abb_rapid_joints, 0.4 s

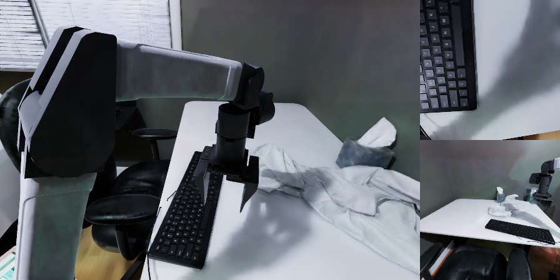R joints -26 112 100 -78 0 -36, 286 -170 172, -1 1 -100, 16 -99 -1, 74. Camera -14 -252 507, 80 31 -51, 37 -93 3
MoveAbsJ [-26.3,111.8,99.6,-78.4,-0.2,-35.7], vmax, fine, tool0;
g_MoveTo 74.0;

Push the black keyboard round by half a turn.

Stop;
